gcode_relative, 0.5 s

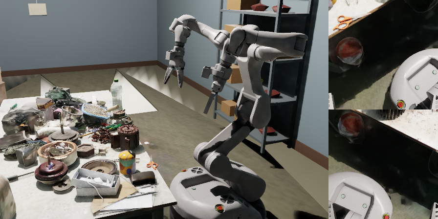R 288 -162 317, 24 10 -97, 39 -92 0, 119. L 289 268 300, 24 -20 -95, -63 -77 0, 119. Base. Camera 1128 1603 859, -38 -86 -34, -91 40 0

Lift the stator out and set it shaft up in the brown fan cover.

T1 G91 G1 X0.0 Y0.0 Z0.0 A0.0 B0.0 C0.0 S118.7
M100 (base) 24.5 -7.1 0.3
